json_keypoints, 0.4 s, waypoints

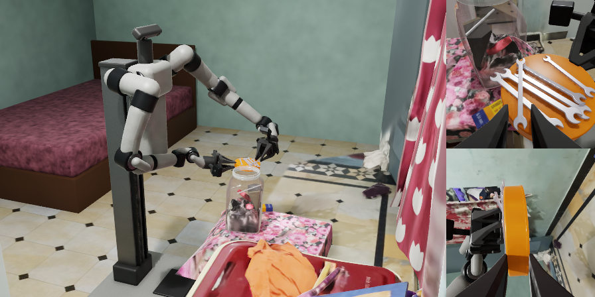R 308 142 185, 83 54 -16, -14 -8 -99, 20. L 406 208 202, -21 -88 -43, -98 22 4, 21. Camera 929 -1646 950, -33 88 -34, 94 35 0
{"right": {"points": [208.7, 78.2, 204.7, 311.0, 144.0, 204.9, 305.4, 140.9, 165.8]}, "left": {"points": [431.8, 313.6, 253.7, 385.9, 212.7, 203.2, 426.1, 203.7, 201.6]}}

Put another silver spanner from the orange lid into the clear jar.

{"right": {"points": [208.8, 78.3, 205.2, 310.0, 143.5, 198.1, 306.5, 141.5, 173.4]}, "left": {"points": [429.8, 314.7, 248.8, 394.0, 211.8, 197.5, 413.5, 207.4, 196.5]}}
